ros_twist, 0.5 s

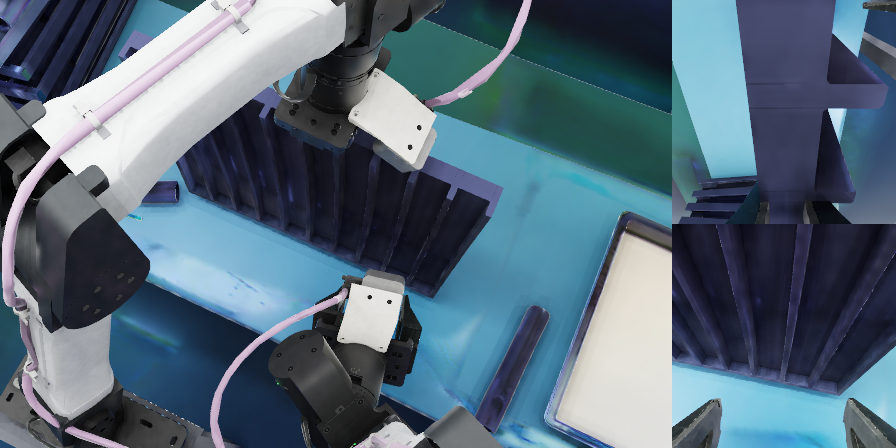R 249 14 176, 84 16 -51, 20 -98 3, 63. L 340 116 361, 0 11 -99, -100 -1 0, 12. Camera 65 -25 959, 30 14 -94, 43 -90 0

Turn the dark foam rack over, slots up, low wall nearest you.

right_twist: {linear: {x: 0.009, y: 0.104, z: -0.015}, angular: {x: 0.00, y: -0.34, z: -0.14}}
right_gripper: {position: 0.064}
left_twist: {linear: {x: -0.001, y: -0.001, z: -0.002}, angular: {x: 0.00, y: 0.02, z: 0.00}}
left_gripper: {position: 0.000}
